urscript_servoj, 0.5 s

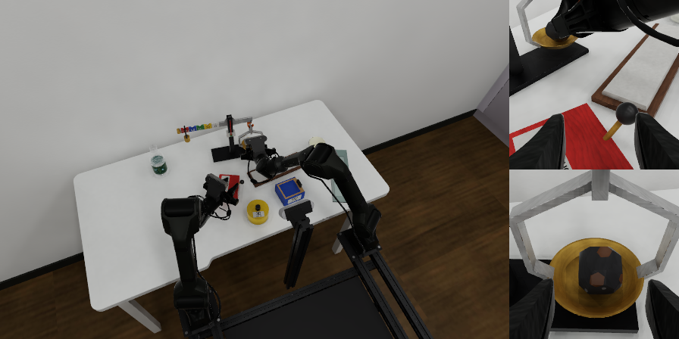R joints 36 130 -76 73 -41 -45, 514 -115 75, 87 -15 -48, -18 -98 -1, 50. L joints -18 115 -40 38 -58 -8, 365 45 103, 56 -77 -29, -81 -58 -4, 39. Camera -316 243 1181, 53 -23 -81, -40 -92 0
servoj([0.6345, 2.2693, -1.3326, 1.2761, -0.7122, -0.7834]) # right
rq_move(122) # right
servoj([-0.3213, 2.0113, -0.6984, 0.6574, -1.0210, -0.1481]) # left
rq_move(152) # left

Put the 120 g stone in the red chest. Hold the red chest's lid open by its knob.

servoj([0.6353, 2.2700, -1.3333, 1.2761, -0.7134, -0.7825]) # right
rq_move(121) # right
servoj([-0.3375, 2.0451, -0.6944, 0.6927, -1.0417, -0.1593]) # left
rq_move(148) # left
